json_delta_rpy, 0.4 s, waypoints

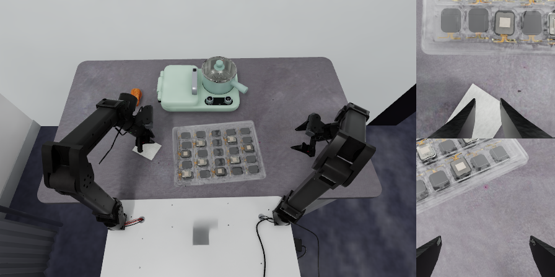R 279 -384 125, 24 57 -79, 92 -39 0, 87. L 294 188 110, 4 -41 -91, -99 -10 0, 24. Camera -145 -11 916, 48 -3 -88, -3 -100 2

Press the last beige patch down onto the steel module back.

{"right": {"rotation": {"roll": 0.0, "pitch": 0.1, "yaw": 0.0}, "grip": 1.00}, "left": {"position": {"x": 0.0, "y": -0.7, "z": 1.2}, "rotation": {"roll": -0.2, "pitch": 0.4, "yaw": -0.1}, "grip": 0.74}}
